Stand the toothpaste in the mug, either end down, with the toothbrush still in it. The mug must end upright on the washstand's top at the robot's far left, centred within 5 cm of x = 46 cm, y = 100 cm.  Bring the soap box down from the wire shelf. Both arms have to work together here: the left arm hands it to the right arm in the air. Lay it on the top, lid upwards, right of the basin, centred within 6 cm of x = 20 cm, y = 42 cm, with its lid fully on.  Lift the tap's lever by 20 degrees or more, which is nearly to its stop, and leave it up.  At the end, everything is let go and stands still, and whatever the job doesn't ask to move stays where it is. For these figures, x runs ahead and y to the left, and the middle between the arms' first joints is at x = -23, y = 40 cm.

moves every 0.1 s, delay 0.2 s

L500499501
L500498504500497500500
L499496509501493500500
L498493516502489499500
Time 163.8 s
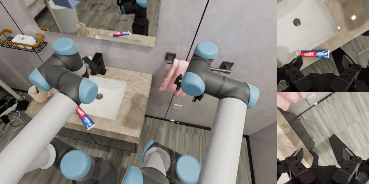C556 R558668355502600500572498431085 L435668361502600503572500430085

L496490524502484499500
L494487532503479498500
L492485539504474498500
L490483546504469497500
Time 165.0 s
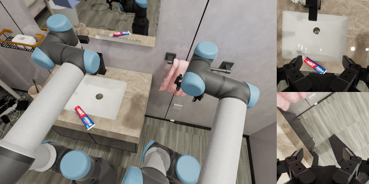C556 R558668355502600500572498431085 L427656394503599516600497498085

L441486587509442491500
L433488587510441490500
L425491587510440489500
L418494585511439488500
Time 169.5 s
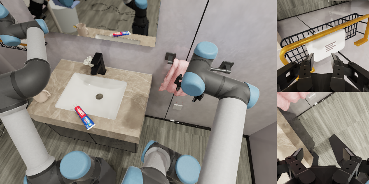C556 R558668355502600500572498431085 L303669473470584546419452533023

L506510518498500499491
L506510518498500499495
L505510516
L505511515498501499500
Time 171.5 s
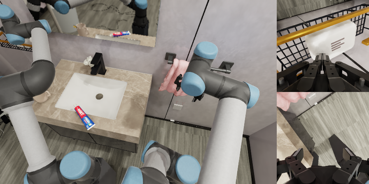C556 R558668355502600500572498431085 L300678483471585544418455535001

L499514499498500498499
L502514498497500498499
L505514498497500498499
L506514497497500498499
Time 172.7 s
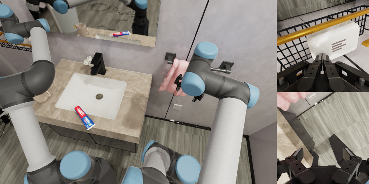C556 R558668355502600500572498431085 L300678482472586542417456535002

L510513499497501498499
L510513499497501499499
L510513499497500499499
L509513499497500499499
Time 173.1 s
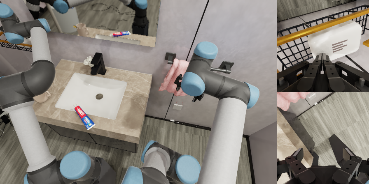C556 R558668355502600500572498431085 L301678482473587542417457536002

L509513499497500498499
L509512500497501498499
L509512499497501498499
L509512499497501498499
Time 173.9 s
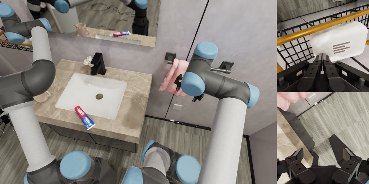C556 R558668355502600500572498431085 L303678482473587541417458536002

L506512500497500498499
L505511500
L504511500
L504511500
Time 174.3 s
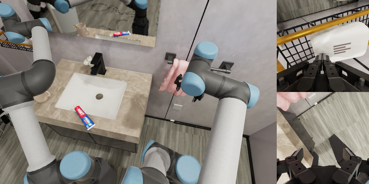C556 R558668355502600500572498431085 L304678481474588540417458536002

L503511500
L503511501
L503511501
L506509501
L510507500
L513507500
L515507499
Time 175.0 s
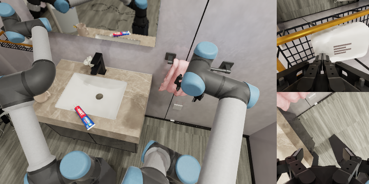C556 R558668355502600500572498431085 L304678481474588540416459536002

L516508498
L517508498497501499499
L518511498497501498499
L518513498496501498499
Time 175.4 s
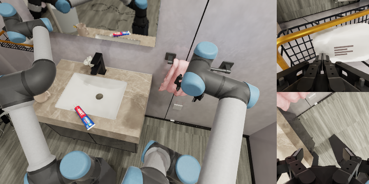C556 R558668355502600500572498431085 L307679481474588539416459537002

L516517498496501497499
L514521498495500497499
L509524499495500497499
L504526500495500497499
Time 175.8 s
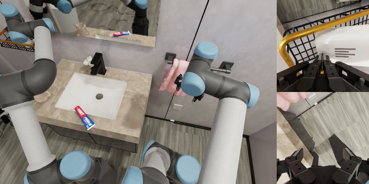C556 R558668355502600500572498431085 L310680480475589538416461538002

L498523502496500497499
L494520503497501498499
L492514504
L490511503
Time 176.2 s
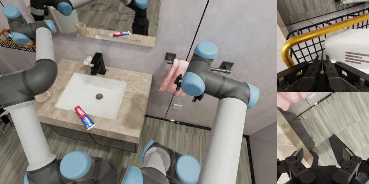C556 R558668355502600500572498431085 L310687480478591534415465539002

L493506503
L495504502
L499494501501500500499
L502485500502500501499
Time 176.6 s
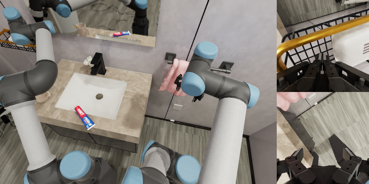C556 R558668355502600500572498431085 L308689481478592533415465540002

L506463498504500503499
L508442495507500504499
L508429481512500508499
L508422467517500511499
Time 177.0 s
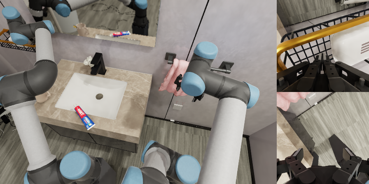C556 R558668355502600500572498431085 L308685481477591535415464539002

L501422452520500514540
L500440458517500511540
L493442450518500512540
L494458462506518520540
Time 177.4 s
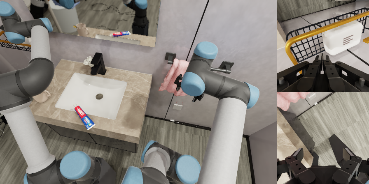C556 R558668355502600500572498431085 L309668473470583546419452533002

L495470472494535529540
L497480483482550539540
L499488491474560545540
L500491495470564548540
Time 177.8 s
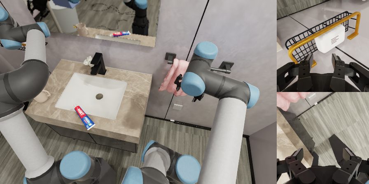C556 R558668355502600500572498431085 L307659465464576555441436550045

L500493497468567550536
L501494498475552538522
L501495499482537527508
L501495499489522517500
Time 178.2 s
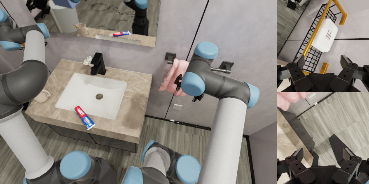C556 R558668355502600500572498431085 L307658464464575555498440580083

L501495499495512509500
L501494499498506505500
L501494499500503502500
L501494499
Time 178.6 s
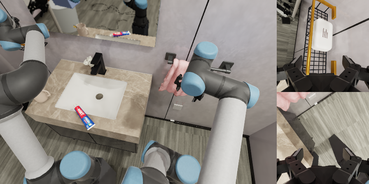C556 R558668355502600500572498431085 L306659464464575555515446583085

L501495499
L501496499
L500498500
hold
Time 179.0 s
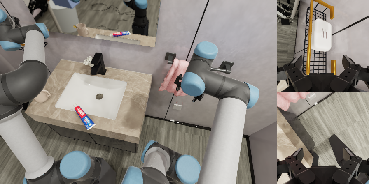C556 R558668355502600500572498431085 L307657464464575556517446583085

hold
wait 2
L500501500500498499500
L500502501501496497500
L499503502502492494500
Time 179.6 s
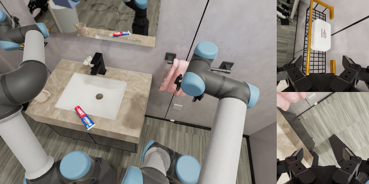C556 R558668355502600500572498431085 L307657463464574556516446582085

L498505503504488491500
L498507505506483487500
L497510506508479483500
L497511507510475480500
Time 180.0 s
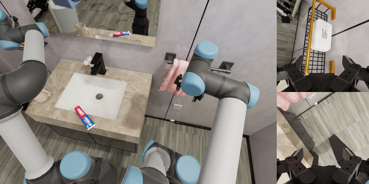C556 R558668355502600500572498431085 L306657464464575555508443582085

L496513507511472478500
L496514507511469476500
L495515507512467475500
L495515507512466475500
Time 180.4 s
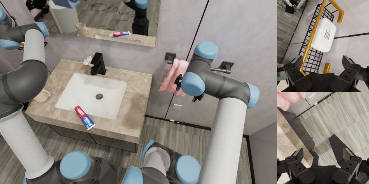C556 R558668355502600500572498431085 L306659465465577554480438576085

L495515507512466475500
L495515507511467476500
L496514507510468477500
L496513506509471480500
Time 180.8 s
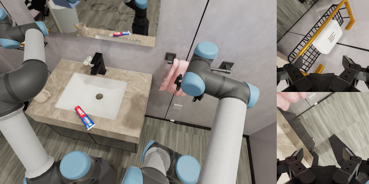C556 R558668355502600500572498431085 L305662467466579552444439556085

L497512505508475482500
L497510504506479486500
L498509503504485489500
L499507502502491493500
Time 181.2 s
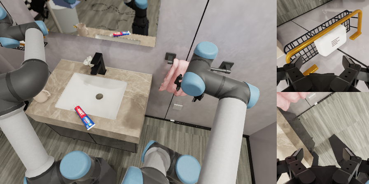C556 R558668355502600500572498431085 L304664468468580550425446538085

L499506502501495496500
L500505501500498498500
L500504501
L500504501
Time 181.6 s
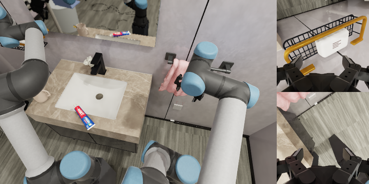C556 R558668355502600500572498431085 L304665468468581549420449532085

L500504501
L500503501
hold
hold
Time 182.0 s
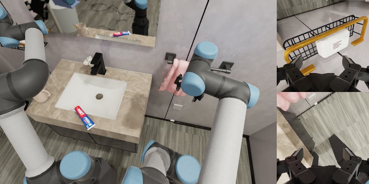C556 R558668355502600500572498431085 L304665468468581549420450532085

hold
hold
hold
L498501504500500500460
L497503508499500499460
